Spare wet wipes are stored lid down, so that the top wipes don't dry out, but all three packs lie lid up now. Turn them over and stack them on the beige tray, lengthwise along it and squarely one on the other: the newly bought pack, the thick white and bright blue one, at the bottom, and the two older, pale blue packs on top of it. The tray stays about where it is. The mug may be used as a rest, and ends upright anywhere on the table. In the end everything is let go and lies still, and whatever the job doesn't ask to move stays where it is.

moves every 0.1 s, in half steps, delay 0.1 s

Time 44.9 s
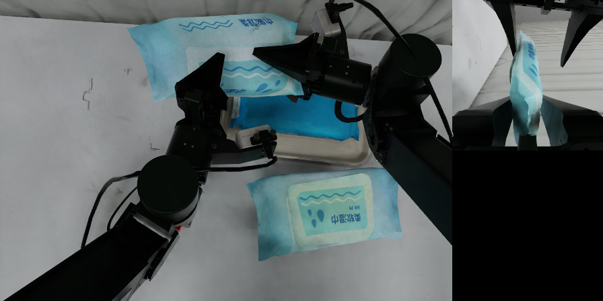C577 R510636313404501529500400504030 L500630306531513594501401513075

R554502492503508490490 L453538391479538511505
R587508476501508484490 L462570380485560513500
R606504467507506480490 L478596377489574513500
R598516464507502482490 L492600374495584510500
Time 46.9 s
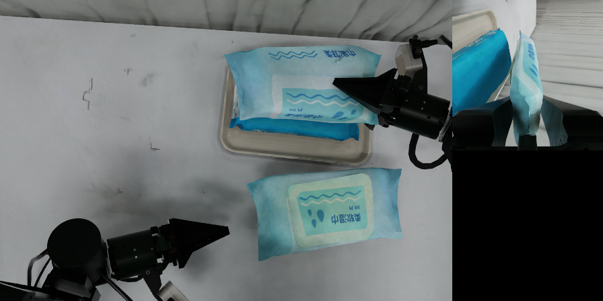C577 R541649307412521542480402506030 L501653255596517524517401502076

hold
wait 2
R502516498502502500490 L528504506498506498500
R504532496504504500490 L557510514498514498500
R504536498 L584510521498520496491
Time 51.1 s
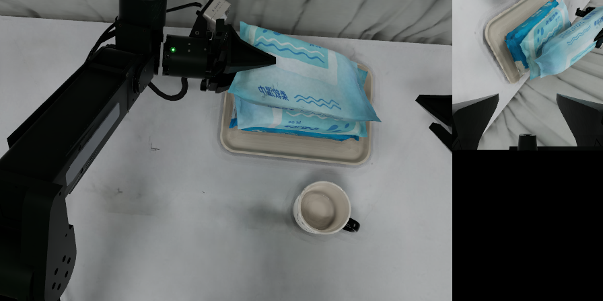C577 R573648296444559558444421526081 L519642314598517496482598496030

L500478496508506493490
L502480496508506493490
L502482496506506496490
L502488498504504498490
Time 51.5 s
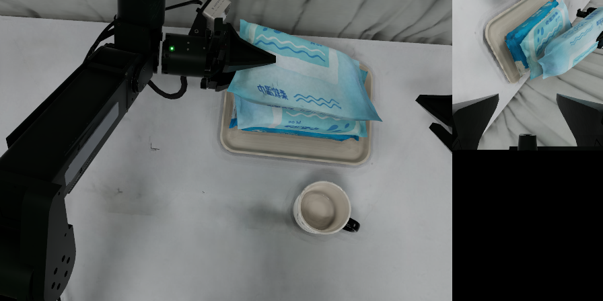C577 R573648296444559558444421526081 L519641314599516495484599498030

L502494498
hold
hold
L498504500500496496490
L494508500499492490490
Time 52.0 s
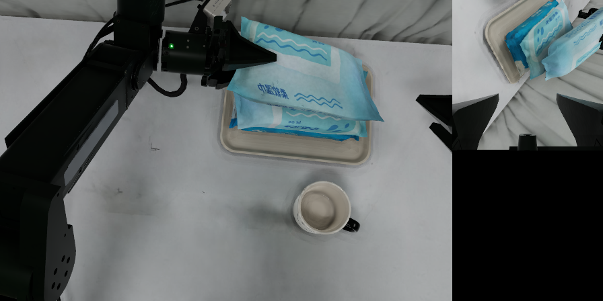C577 R573648296444559558444421526081 L519640314599515494485599500030

L494518502499492490490
L494524506501492492490
L497526508502494496508
L497530508498494500500
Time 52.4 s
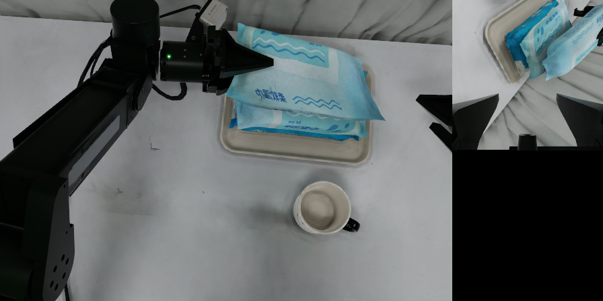C577 R573648296444559558444421526081 L518642313600509497491600501030

L499522508498494502514
L499514508500494504512
L501514510501494516515
L503518512502490526508
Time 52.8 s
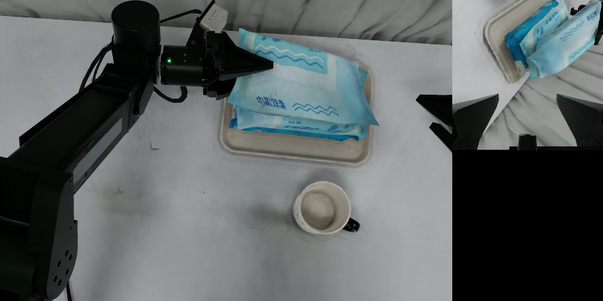C577 R573648296444559558444421526081 L518644313600509496491600501044

L505518512505490542513
L507524510507490552509
L506532504506492566516
L504536500505494574512
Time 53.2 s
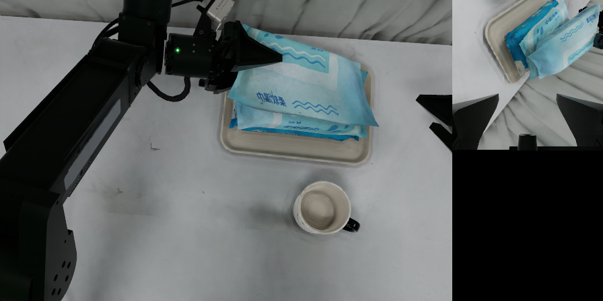C577 R573648296444559558444421526081 L520643314597525498475597504058

L494538496502496564516
L482548493497496552511
L452550499494496534506
L432542504495496522500
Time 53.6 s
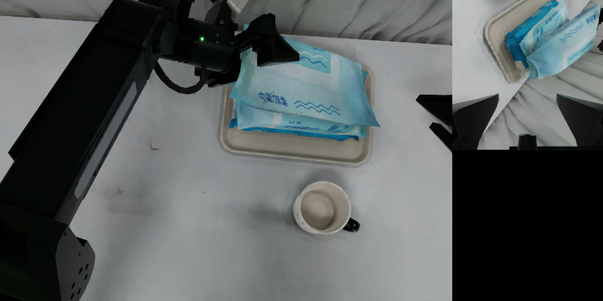C577 R573648296444559558444421526081 L521643314583555501445583509078

L409534514497484514500
L397528519497474512500
L388502503497460510500
L381488486497448510500
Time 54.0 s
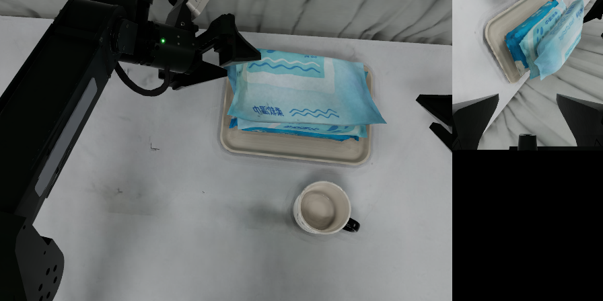C577 R573648296444559558444421526081 L508644315581558505442581504079

L400488478497452512500
L425494481497460512500
L459514489495474512500
L476528498493484512500
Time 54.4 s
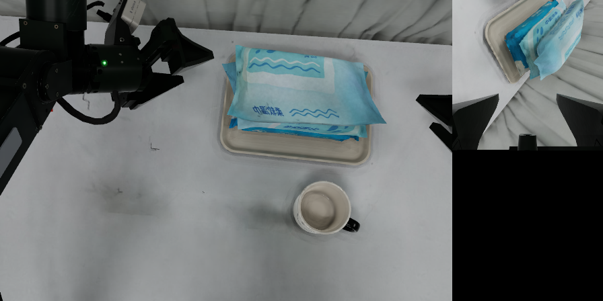C577 R573648296444559558444421526081 L492635310579556526444582491079

L482536503493488514500
L482536501491490515500
L482536501493492514500
L484534501493492512500
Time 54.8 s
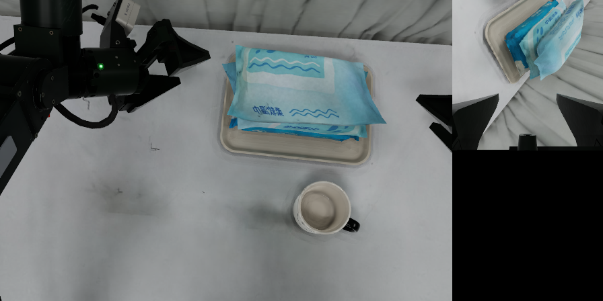C577 R573648296444559558444421526081 L491636310577557528443582489079

L488528501495494510500
L492520501494496506500
L496512500
L498504500
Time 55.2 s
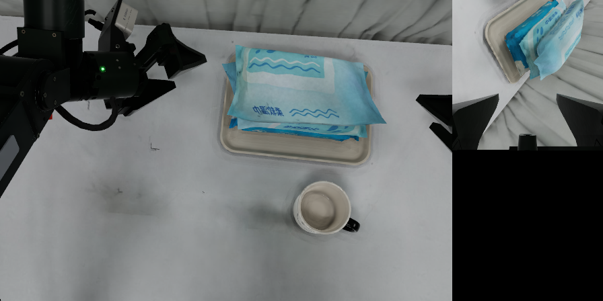C577 R573648296444559558444421526081 L489639310574561528440579485079

hold
hold
hold
hold
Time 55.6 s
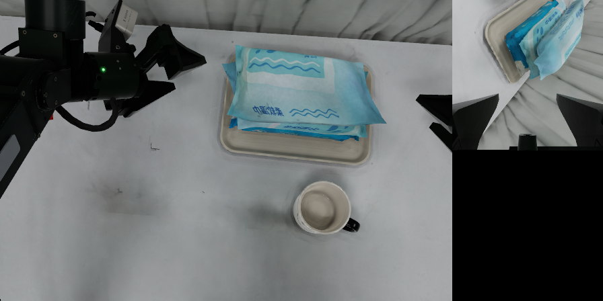C577 R573648296444559558444421526081 L489640310573562528440578485079

hold
hold
hold
hold
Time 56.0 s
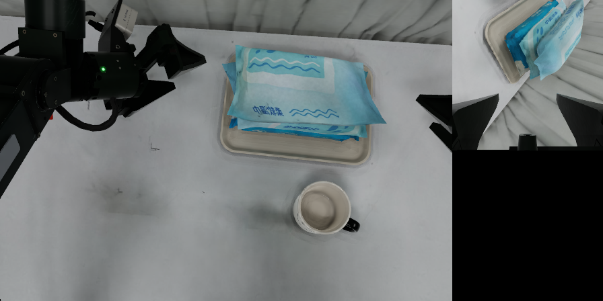C577 R573648296444559558444421526081 L489640310573562528440578485079

hold
hold
hold
hold
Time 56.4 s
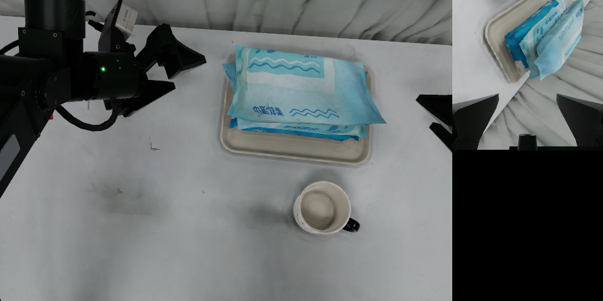C577 R573648296444559558444421526081 L489640310573562528440578485079

hold
hold
hold
hold
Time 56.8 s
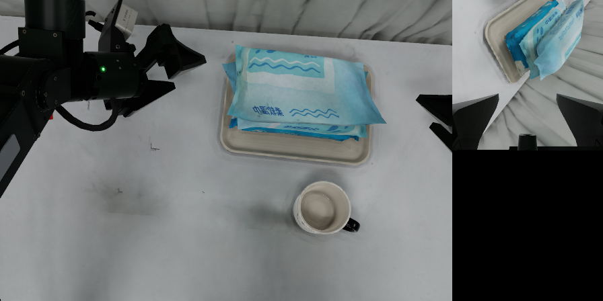C577 R573648296444559558444421526081 L489640310573562528440578485079

done
